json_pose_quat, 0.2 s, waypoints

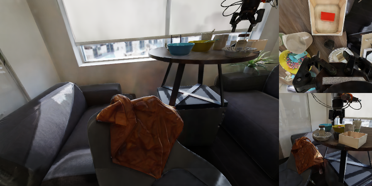R 535 -377 115, 3 2 -100, -98 21 -3, 84. Camera 178 519 151, 78 -41 -47, -50 -86 -6
{"arm": {"position": [0.535, -0.377, 0.115], "rotation": [0.017, -0.627, 0.779, -0.003], "gripper": 0.084}}

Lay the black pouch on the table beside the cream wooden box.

{"arm": {"position": [0.535, -0.383, 0.117], "rotation": [0.001, -0.623, 0.782, 0.003], "gripper": 0.085}}
